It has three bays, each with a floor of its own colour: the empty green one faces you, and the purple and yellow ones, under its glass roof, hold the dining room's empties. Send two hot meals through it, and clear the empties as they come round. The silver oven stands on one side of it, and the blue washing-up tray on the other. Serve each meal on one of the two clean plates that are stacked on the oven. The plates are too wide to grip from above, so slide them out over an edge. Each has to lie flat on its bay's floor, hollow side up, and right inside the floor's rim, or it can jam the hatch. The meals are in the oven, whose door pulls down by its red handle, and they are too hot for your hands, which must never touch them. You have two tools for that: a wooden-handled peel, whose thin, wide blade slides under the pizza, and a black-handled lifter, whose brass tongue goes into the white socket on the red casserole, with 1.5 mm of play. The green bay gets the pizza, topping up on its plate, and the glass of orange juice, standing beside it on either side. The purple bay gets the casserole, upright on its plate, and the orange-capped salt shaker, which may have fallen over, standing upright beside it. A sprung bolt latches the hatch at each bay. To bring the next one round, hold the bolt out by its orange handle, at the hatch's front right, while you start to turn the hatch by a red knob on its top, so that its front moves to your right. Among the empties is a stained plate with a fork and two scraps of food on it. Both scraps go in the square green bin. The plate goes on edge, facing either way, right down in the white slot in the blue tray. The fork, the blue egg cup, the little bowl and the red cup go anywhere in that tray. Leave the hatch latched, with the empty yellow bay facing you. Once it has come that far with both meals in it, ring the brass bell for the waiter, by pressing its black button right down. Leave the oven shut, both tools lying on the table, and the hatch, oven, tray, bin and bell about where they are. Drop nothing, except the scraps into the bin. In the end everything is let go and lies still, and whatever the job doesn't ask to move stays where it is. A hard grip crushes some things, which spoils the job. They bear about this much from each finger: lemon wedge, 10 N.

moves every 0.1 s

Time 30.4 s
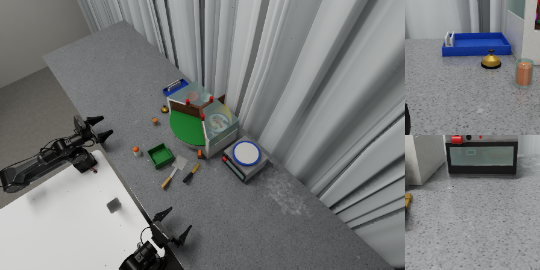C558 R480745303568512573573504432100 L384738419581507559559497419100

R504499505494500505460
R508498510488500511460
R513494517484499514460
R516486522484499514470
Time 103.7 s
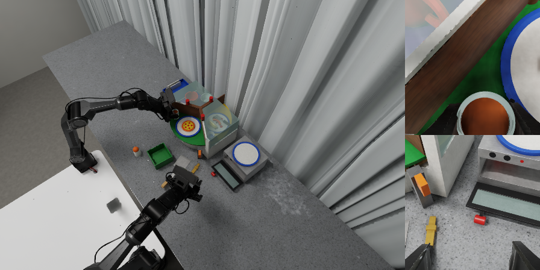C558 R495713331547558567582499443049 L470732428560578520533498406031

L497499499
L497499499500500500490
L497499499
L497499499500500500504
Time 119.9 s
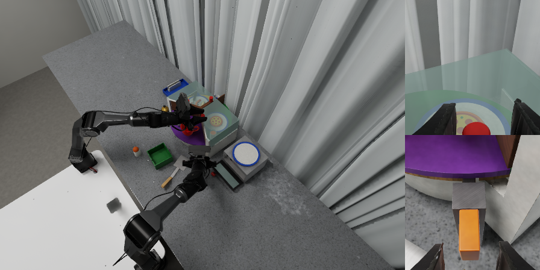C558 R501742371504566575600499495032 L504708409593529525526498404039

L498510503499498503500
L499505502
L500504501
L501502501
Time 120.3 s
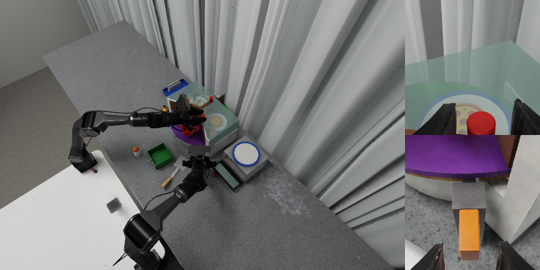C558 R501742371504566575600499495032 L503710410592531526528497404039

hold
hold
R500490488500502500500 L492493498
R500481476499503500500 L484485495
R499475467499508500500 L476484494500500502500
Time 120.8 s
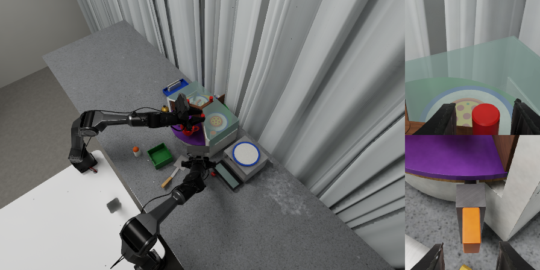C558 R501737368507565576600497493032 L501709410591532527529498404039

R501476461498514501500 L472483493500501503500
R502480462498516502500 L473487493499502503500
R503481463499518501517 L469499493499503506500
R505481463500519501517 L465507493498504508500
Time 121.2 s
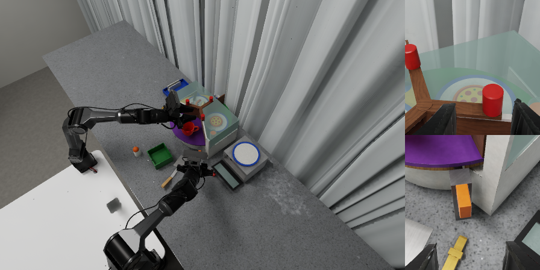C558 R499727356519565574597496478044 L491706409590537525528499404039

R506482466501519500509 L465511494498504508500
R507481467503519499500 L463512495498504508520
R507480467504519498500 L462513498498504508520
R507482472504517497500 L466512498498504507511
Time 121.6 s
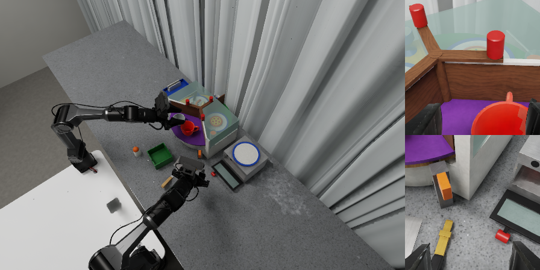C558 R497719343534562571592496460049 L478709408586545522524500403058

R503483471505516498500 L467513498498503506500
R498485470505515500500 L467514497497503506500
R496487471505513501500 L469515497497503505500
R500493481503510501500 L480512498497503504500
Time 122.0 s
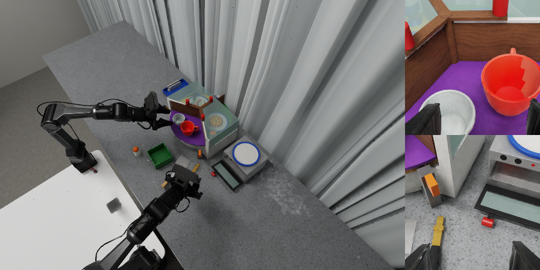C558 R493712332544558569585500447049 L466711408584551519522499402059

R505500492500506500500 L483509498498503503500
R510505501499503499500 L485508498498502502500
R512506504498502499500 L485508497498502502500
R512506505498502498500 L488508497498501501500
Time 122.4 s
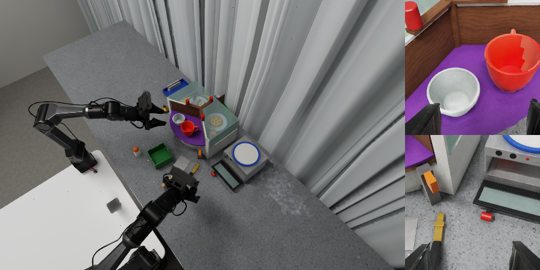C558 R492711330545558568583501445049 L459711408583553517520499402059

R512505505 L491508498498501502500
R513504505 L494509498498501502500
R512504505 L496509498497501502500
R509503505 L497510498497501501500
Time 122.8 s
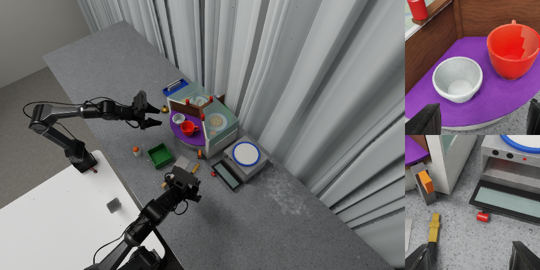C558 R494712331546558567583499444049 L454711408583553517520500402059

R505501503 L498510498497501501500
R503500501 L498510498
L501509498
L504509498
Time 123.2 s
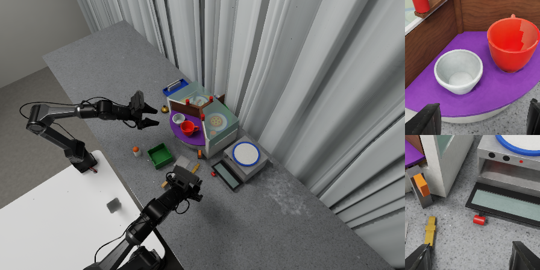C558 R495712331547558567582499443049 L452711408583554516520499402059

L506509498
L507509498
L507509499
L506508500
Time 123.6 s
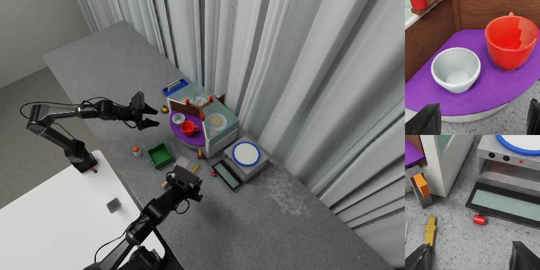C558 R495712331547558567582499443049 L452712407583554515519498402059

L505505500
L503502500
hold
hold
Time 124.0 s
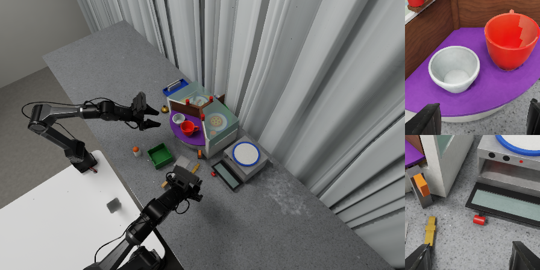C558 R495712331547558567582499443049 L453714407582555515519497402059

hold
hold
L508506508500499501515
L515511514500498502515
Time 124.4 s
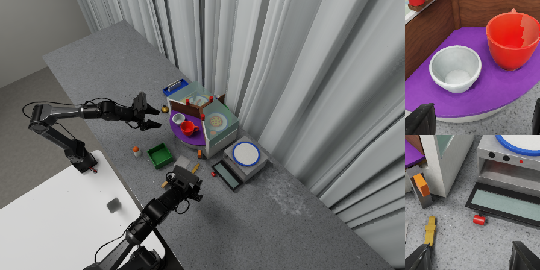C558 R495712331547558567582499443049 L454715409582555515520497402069

L518513517500497502508
L516510515
L513505512
L511502510500498499500
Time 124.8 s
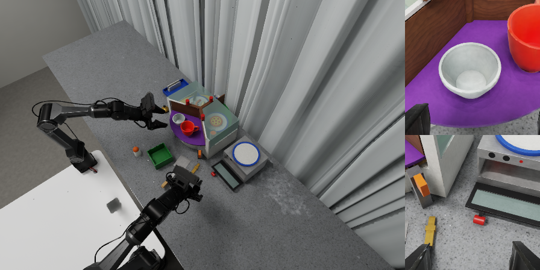C558 R495712331547558567582499443049 L459721413580558517522498403073

L509500507
L507499506
L506498507
L505497506
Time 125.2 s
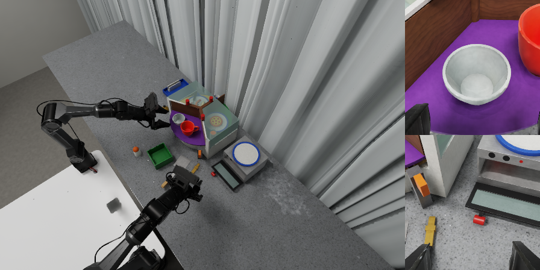C558 R495712331547558567582499443049 L462723416579558518524498403073

L505497506501499499500
L505496504
L503494503
L501493502
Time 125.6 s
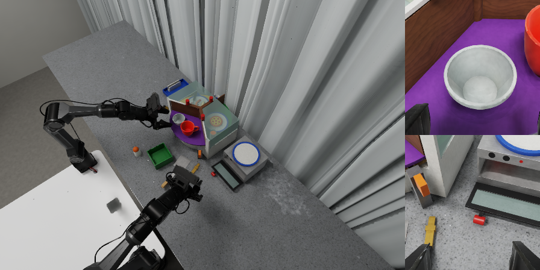C558 R495712331547558567582499443049 L464725416579559518524497403073

L500491502
L500491502
L499491501
L499492501
L499493501
